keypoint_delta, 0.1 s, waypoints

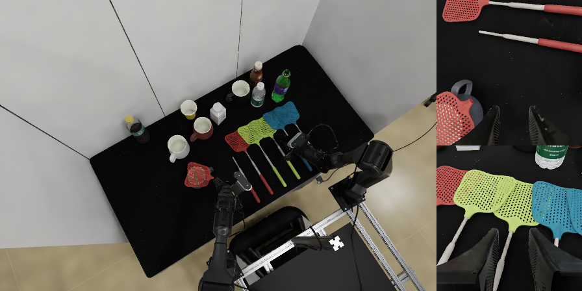R 275 1277 411, -59 54 60, 71 -1 70, 26. L 25 1179 182, 8 93 36, 65 22 -72, 25. Camera 1362, -1 96 29, 100 1 0

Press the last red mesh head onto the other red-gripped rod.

R417502447497499499504499505 L456513554499508443525516470
